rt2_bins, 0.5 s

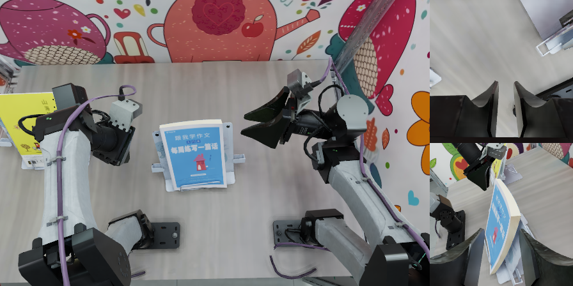R 233 -49 247, 21 98 2, 93 -20 -31, 44. L 198 270 132, 24 -24 -94, -49 -86 9, 20. Camera -23 28 810, 35 0 -94, -2 -100 -1

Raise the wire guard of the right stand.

0 128 127 130 127 127 126 125 128 128 128 128 128 128 197
